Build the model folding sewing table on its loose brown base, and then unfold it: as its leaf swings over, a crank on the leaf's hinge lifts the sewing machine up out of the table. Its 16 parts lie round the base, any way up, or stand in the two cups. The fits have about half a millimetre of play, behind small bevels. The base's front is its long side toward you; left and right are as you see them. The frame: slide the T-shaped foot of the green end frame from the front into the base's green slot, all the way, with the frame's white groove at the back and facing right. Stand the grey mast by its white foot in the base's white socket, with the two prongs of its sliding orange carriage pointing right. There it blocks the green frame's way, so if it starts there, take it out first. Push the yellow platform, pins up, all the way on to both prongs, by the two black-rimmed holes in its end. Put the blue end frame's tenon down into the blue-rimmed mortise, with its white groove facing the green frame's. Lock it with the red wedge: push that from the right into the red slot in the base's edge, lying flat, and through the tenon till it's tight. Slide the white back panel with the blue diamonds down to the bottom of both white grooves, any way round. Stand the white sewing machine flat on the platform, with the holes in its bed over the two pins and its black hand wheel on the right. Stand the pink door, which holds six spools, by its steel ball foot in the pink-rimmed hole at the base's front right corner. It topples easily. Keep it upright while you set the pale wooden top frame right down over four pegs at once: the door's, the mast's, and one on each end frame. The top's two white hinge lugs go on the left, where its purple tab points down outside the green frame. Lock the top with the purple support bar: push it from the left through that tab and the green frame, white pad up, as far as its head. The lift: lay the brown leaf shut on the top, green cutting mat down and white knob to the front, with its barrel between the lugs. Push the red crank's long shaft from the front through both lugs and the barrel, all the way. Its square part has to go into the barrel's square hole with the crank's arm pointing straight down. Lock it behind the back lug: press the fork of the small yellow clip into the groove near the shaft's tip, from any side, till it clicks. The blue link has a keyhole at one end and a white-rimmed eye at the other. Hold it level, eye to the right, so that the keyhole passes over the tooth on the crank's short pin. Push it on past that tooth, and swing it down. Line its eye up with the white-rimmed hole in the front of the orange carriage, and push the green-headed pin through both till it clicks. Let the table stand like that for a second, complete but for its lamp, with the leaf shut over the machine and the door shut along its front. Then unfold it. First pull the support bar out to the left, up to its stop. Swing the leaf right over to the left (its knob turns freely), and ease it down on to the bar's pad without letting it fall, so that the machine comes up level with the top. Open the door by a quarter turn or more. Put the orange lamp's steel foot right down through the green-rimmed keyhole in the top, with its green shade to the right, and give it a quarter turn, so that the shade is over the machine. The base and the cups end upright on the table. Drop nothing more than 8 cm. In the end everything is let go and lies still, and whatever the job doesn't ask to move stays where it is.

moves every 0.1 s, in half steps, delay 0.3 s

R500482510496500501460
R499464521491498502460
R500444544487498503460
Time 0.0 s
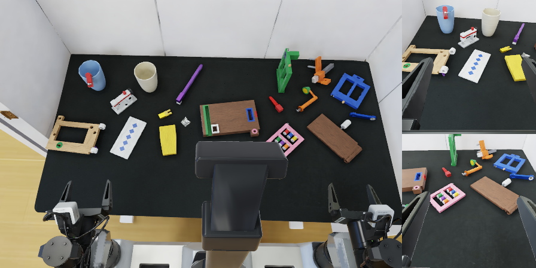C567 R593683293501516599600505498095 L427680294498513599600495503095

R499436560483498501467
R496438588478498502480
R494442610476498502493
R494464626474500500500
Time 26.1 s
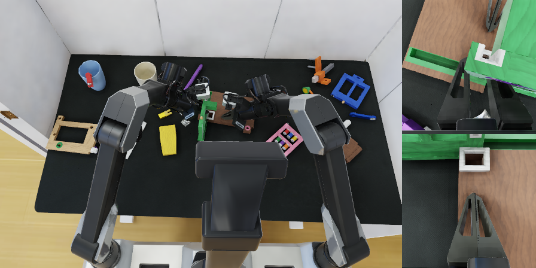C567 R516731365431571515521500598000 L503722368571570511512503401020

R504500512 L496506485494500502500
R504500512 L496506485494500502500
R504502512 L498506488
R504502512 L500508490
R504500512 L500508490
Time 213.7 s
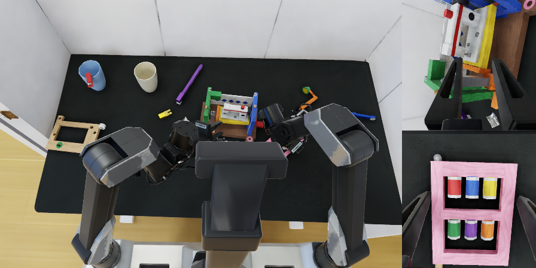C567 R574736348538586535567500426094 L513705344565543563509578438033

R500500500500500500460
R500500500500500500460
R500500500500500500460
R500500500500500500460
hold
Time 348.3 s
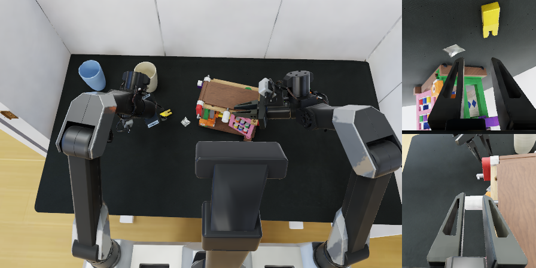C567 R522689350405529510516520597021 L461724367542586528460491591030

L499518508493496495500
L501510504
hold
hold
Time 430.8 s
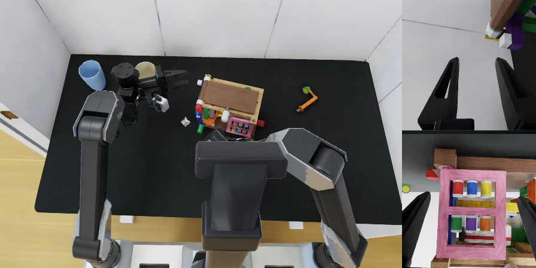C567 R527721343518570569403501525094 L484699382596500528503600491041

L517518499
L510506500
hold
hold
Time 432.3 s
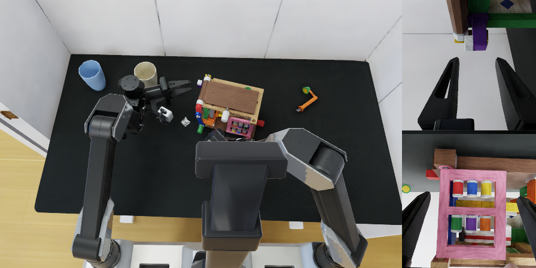C567 R527721343518570569403501525094 L490706382596499528501600500041

L520500502
L516502500
L514502501
L515502503
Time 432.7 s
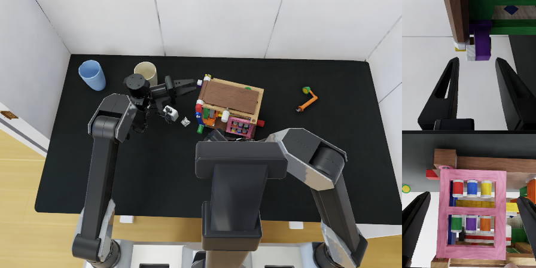C567 R527721343518570569403501525094 L493705383596499528501600500041

L515502503
L508502501
hold
hold
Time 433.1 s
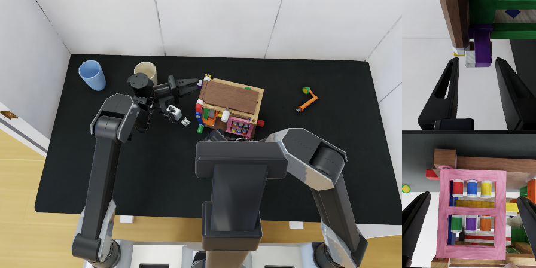C567 R527721343518570569403501525094 L496705384596499528501600500041

hold
hold
L502500499498500501460
L502500499500500500460
L502500499499500498474
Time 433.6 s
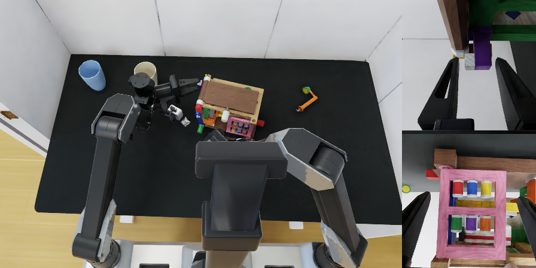C567 R528721343518570569403501525094 L496705384596499528501600500033

L502500499499500498474
L502500499500500500474
hold
hold
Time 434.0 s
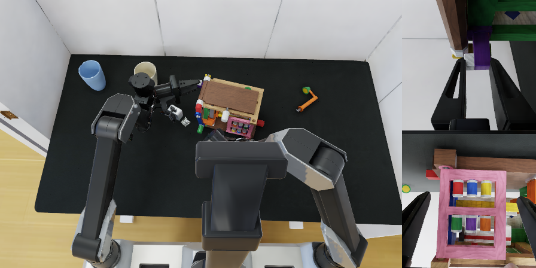C567 R528721343518570569403501525094 L496705384596499528501600500026

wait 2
L482498507
L463498512501500502490
L443498518501498504490
L434500523
L450500517
L459498515
L460498514
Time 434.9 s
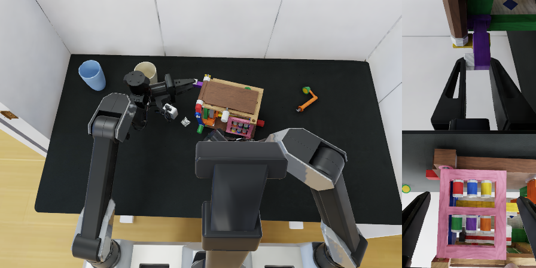C567 R528721343518570569403501525094 L488705386596500528500600500026

L459498515
L464500513
L472498510
L476498509
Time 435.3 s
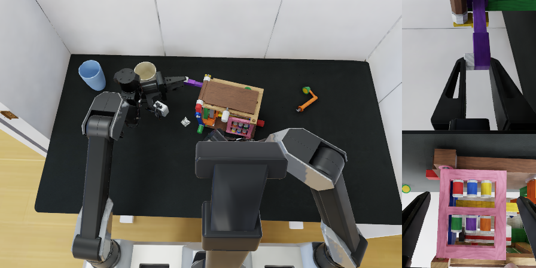C567 R528721343518570569403501525094 L482705387596500528500600500026

L476498509
L476498509
L479498506
L482498507
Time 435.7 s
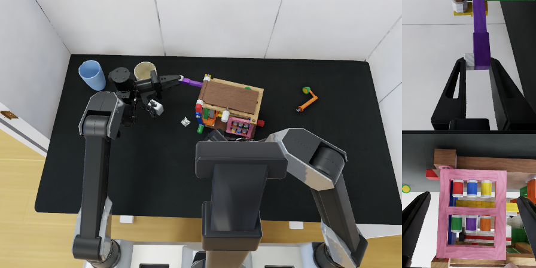C567 R528721343518570569403501525094 L479705388596500528500600500026

L482498507
L484498505
L488498504
L491498505
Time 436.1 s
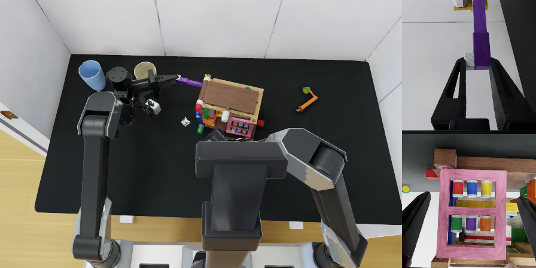C567 R528721343518570569403501525094 L477705389596500528500600500026

L491498505
L491498505
L493500503
L496500501
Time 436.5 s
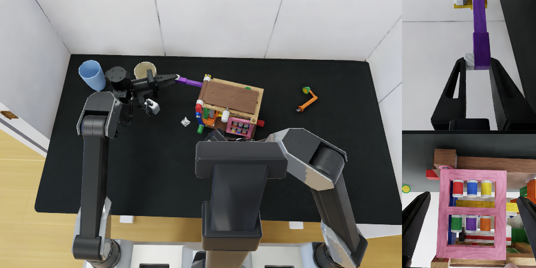C567 R528721343518570569403501525094 L476705389596500528500600500026

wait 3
L498500501500500500514
L498500501500500500512
L498500501500500500509
L503500497
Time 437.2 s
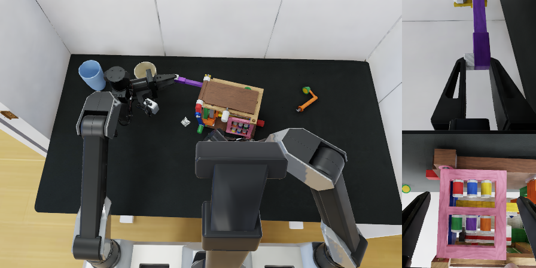C567 R528721343518570569403501525094 L476705389596500528499600500028

L506500498
L504500499
L502500499
hold
L491500495
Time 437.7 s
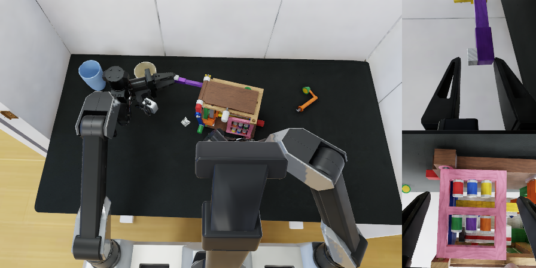C567 R528721343518570569403501525094 L475705390596500529499600501037

L480500491
L472500491
L469500494
L475498494
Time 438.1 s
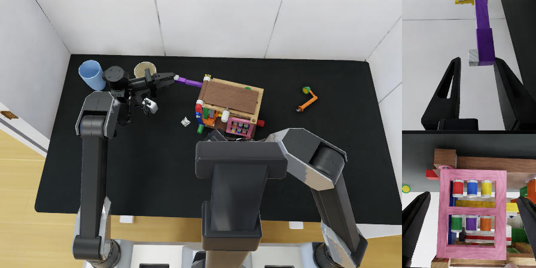C567 R528721343518570569403501525094 L474705389596500528500600500037

L479498494
L488498494
L489498496
L486498496
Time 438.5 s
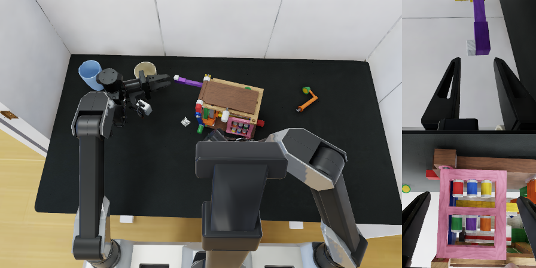C567 R528721343518570569403501525094 L469705388596500528499600500037

L482500497
L483500495
L490500498
L496500498
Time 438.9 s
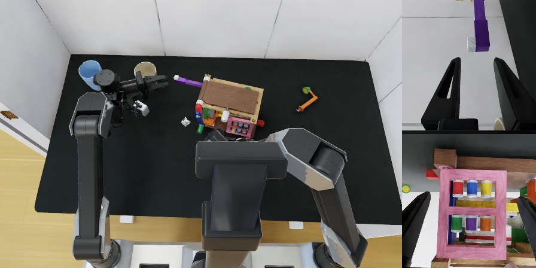C567 R528721343518570569403501525094 L467705387596500528499600500037

hold
hold
R500478497508504501460
R501458494518508501460
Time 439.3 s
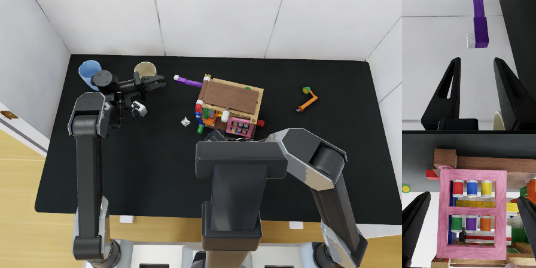C567 R528721343518570569403501525094 L466705387596500529499600500037

R498434476522500490460
R499424460522490477475
R462422472520490499488
R428424494519490526500
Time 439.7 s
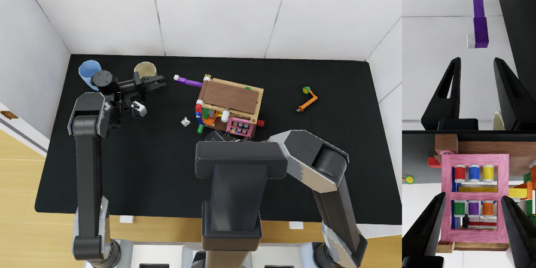C567 R528711340524559577404503527044 L466705387596500528499600500037

R433432513520498538500
R455442518519506536500
R479468522513506526500
R490486526507506518500
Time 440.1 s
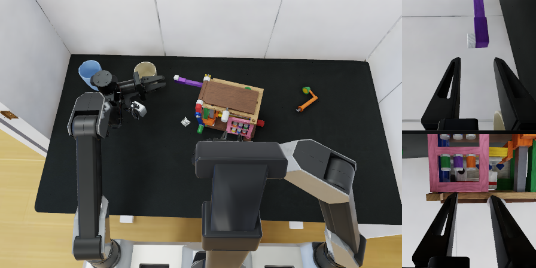C567 R518698339513551585404486523037 L466705387596500529499600500037

R498496517503504507500
R502500509
hold
hold
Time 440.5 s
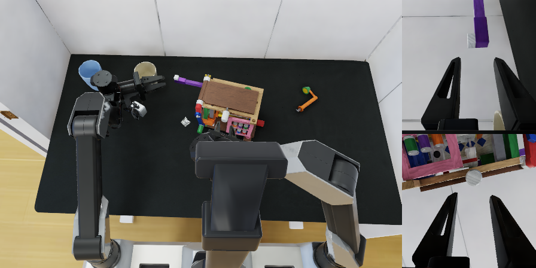C567 R515694342510548587406475525037 L466705387596500529499600500037

hold
hold
hold
hold
hold
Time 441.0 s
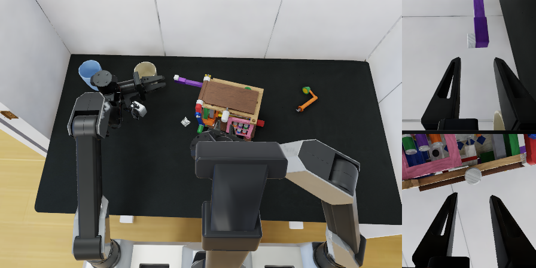C567 R515694342510548587407474525037 L466705387596500529499600500037

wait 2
R501510514
R503518529
R506520526
R506516521
R502512519
R504510517
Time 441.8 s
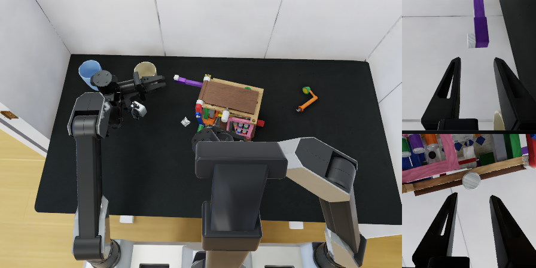C567 R516696346510547588407474525037 L466705387596500528499600500037

R501510514
R502506512
R500508510
R502506512
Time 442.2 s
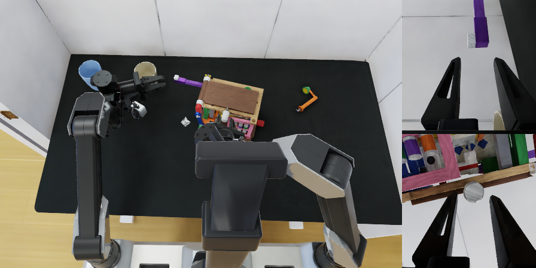C567 R516698350510547587407475525037 L466705387596500528499600500037

R502508512
R501504507
hold
hold
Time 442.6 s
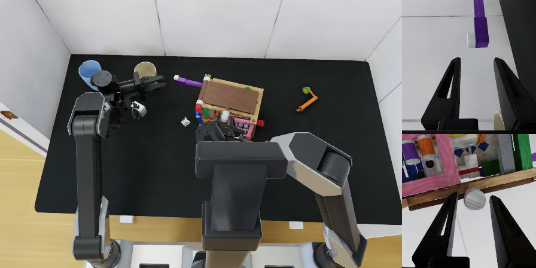C567 R517699352511547587407475525037 L466705387596500528499600500037

hold
R497500500498498501464
R500500500498498501464
R501498502500500500479
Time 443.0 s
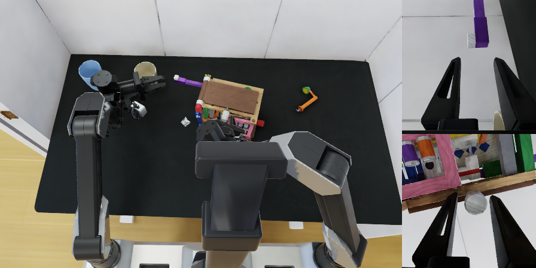C567 R517700352511547587407475525037 L466705387596500528499600500037

R500500500500500500482
R500500500500500500482
R500500500500500500482
hold
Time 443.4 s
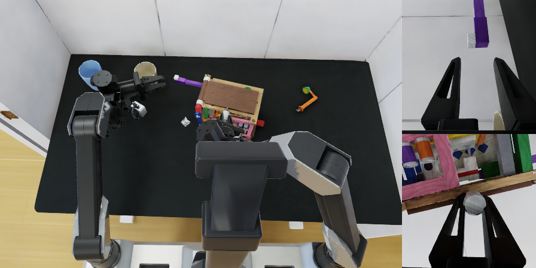C567 R516700352510548587406475525020 L466705387596501529500600499037

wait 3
L492492499489498499500
L482484499477496498500
L461478496467492494500
L445476493458490493500
L427480487451486491500
L418478481444482488500
L419480476446478487500
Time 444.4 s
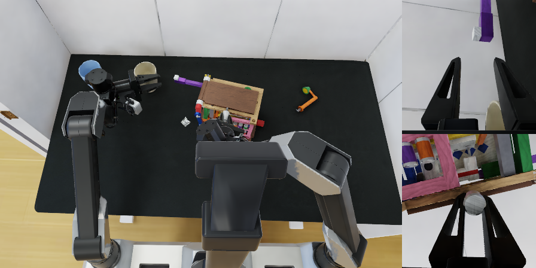C567 R516700352510548587406475525020 L458703385594505533505596471037

L425480471445478486500
L434482469445476483500
L438484468445476483500
L445486464447476482500
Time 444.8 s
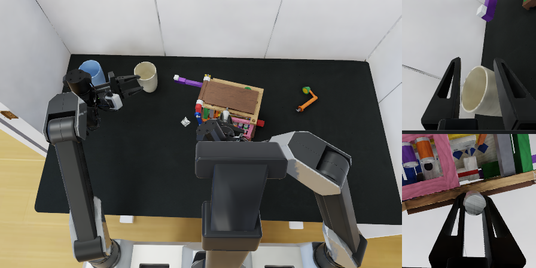C567 R516700352510548587406475525020 L443700381590511543521574437037

L453486464445474480500
L461488462448474480500
L469490461448474477500
L479492461448474477500
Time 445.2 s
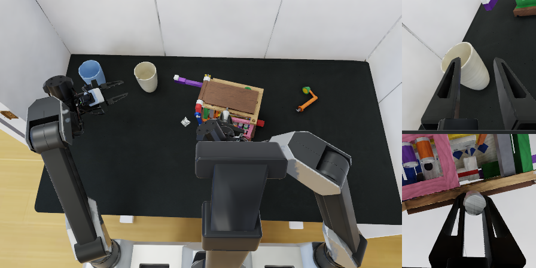C567 R516700352510548587406475525020 L433699374584517551540544419037

L486496460448474477500
L500494462448476480500
L508494462448476480500
L535484467447480482500
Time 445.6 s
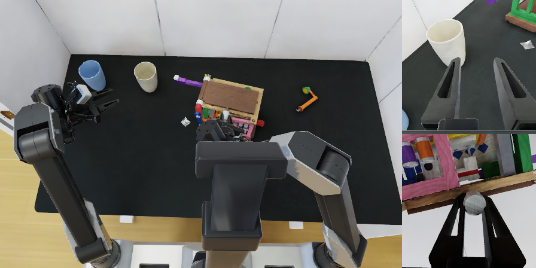C567 R516700352510548587406475525020 L428699367578525558559502419037

L559478471448484483500
L591448488475506492500
L608426503501526502500
L605404513525536503500
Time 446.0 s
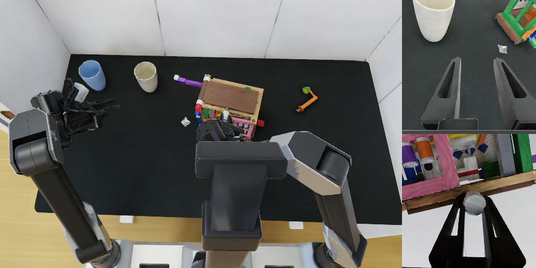C567 R516700352510548587406475525020 L433698360572538557569462438037

L598392513538542500500
L579394503542540497500
L565396494542538494500
L543412483529528492500
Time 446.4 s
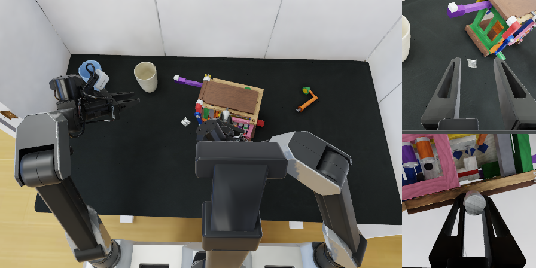C567 R516700352510548587406475525020 L453682361584533544553470421037

L528424477518520491500
L514448473505512493500
L506464475496504495500
L503480487
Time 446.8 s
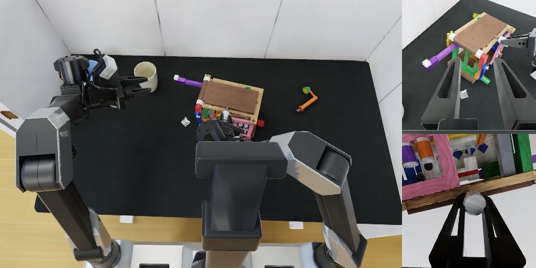C567 R516700352510548587406475525020 L462665358593520531534485407037

L502490496
hold
hold
hold
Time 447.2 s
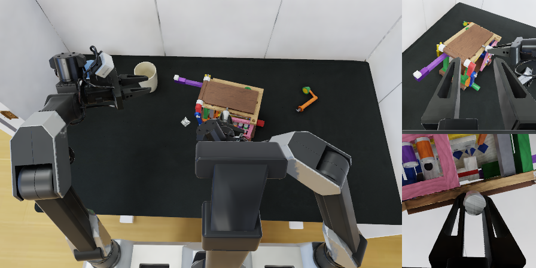C567 R516700352510548587406475525020 L463660355594518529532484407037

R496482498501500504490
R490464498502500509490
R481444502504500515490
R474430506506500521490
R461430509506500521490
R450436512506498521490
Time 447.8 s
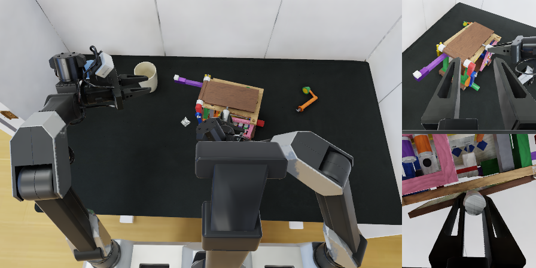C567 R515694353508548587408470525020 L463660355594519529532483407037

R440446515508498522490
R436456516506500521490
R429472517505500519490
R424480518504500520490
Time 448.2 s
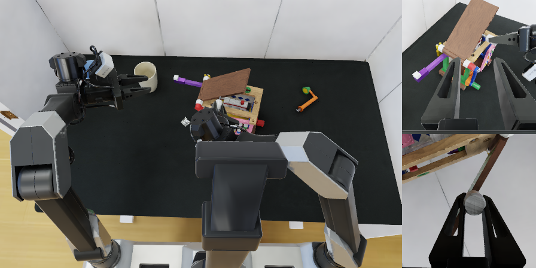C567 R507683355502545589412459523020 L463660355594519529532483407037

R424498518504500520490
R424508518506498521490
R427524515505498519490
R430534515505500519490
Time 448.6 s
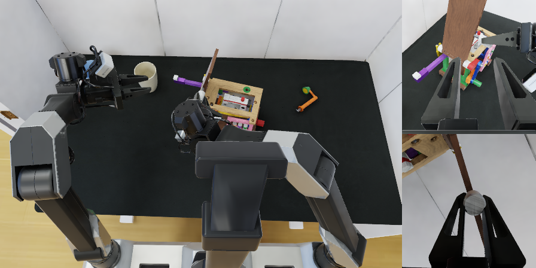C567 R492679359496541591419445522020 L463660355594519529532484407037

R441548517504500517490
R450556517504500517490
R463556512503500513490
R472554507503500513490
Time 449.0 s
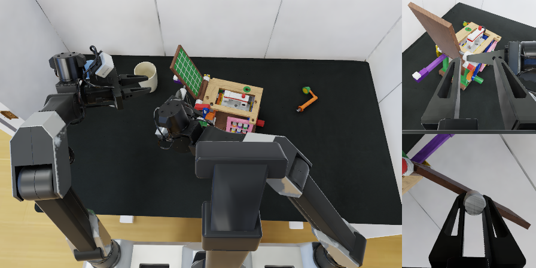C567 R479685362490537592427434519020 L463660355594518529532484407037

R485532504502500509490
R491526502501500507490
R493526501501500507490
R494520502
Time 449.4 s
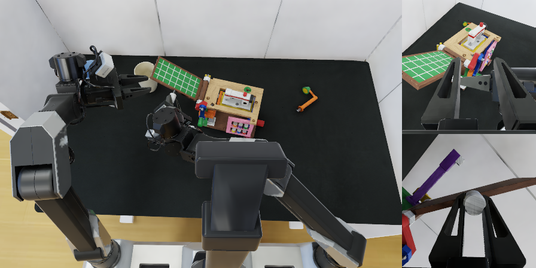C567 R474694363488535593432429518020 L463660355594518529532484407037

R496522501501500504490
R496520501502500506490
R497518500
R497516500501500504490
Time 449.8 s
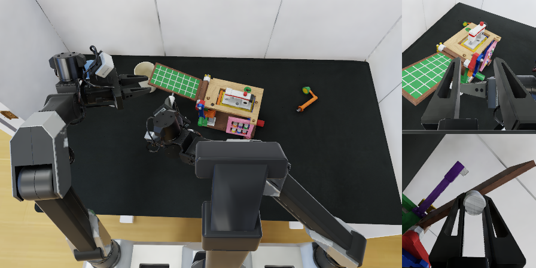C567 R473698363486533593435426517020 L463660355594518529532484407037

R498512501
R500510500
R500510500501500504490
R500508500
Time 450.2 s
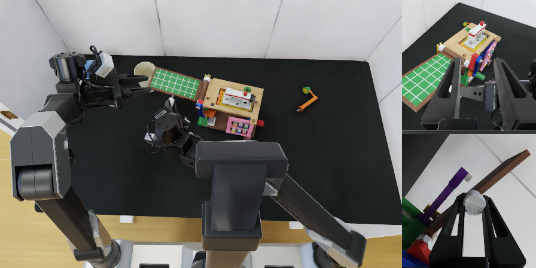C567 R473700363486532594436425516020 L463660355594518529532484407037

R500508500
R500508500500500503490
R500508500
R500508500501500504490
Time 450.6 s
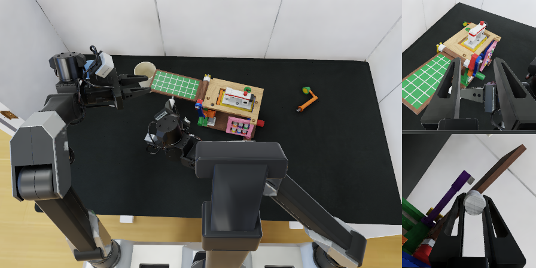C567 R473702363485532594437424516020 L463660355594518529532484407037

R500506500
R500504500
hold
hold
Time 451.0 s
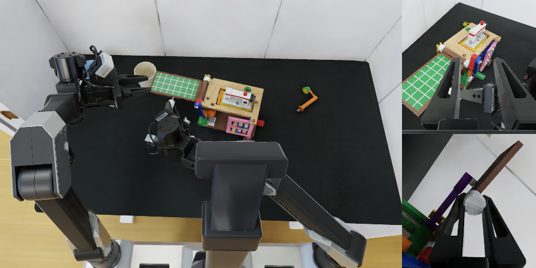C567 R473703363485531594439423516020 L463660355594518529532484407037

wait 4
R500504500500500500514
R500502500500500500513
R500502500499500498511
hold
R500496500
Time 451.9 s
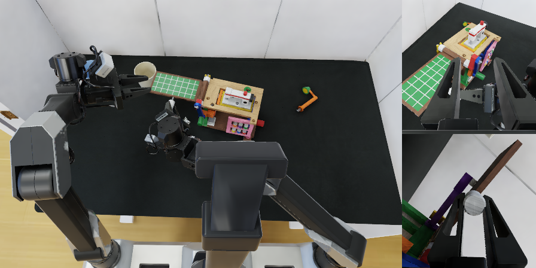C567 R473703363485531594439422516030 L463660355594518529532484407037

R500494500
R500496500
hold
hold
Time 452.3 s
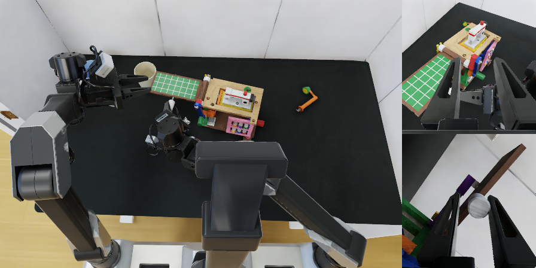C567 R473704363485532594438423516032 L463660355594518529532484407037

R500494487
R500488474
R502486470
R500486469
R503490475
R503494482
R501496489
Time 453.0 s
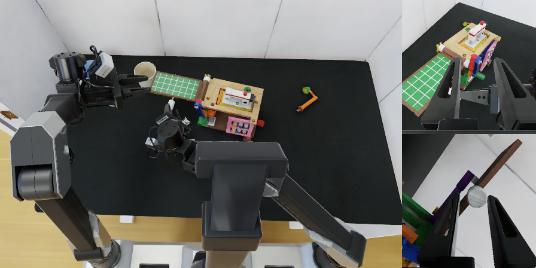C567 R474702359485532594439423516032 L463660355594518529532484407037

R501496489
R501494486
R501492482
R502492483
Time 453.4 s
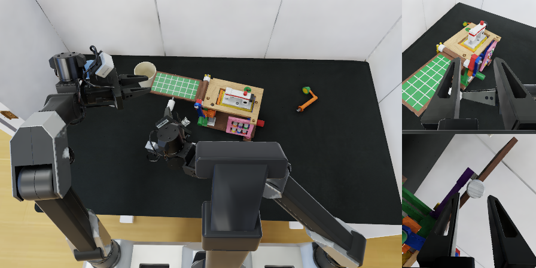C567 R474701357485532594438423516032 L463660355594518529532484407037

R501496489
R501498494
hold
hold
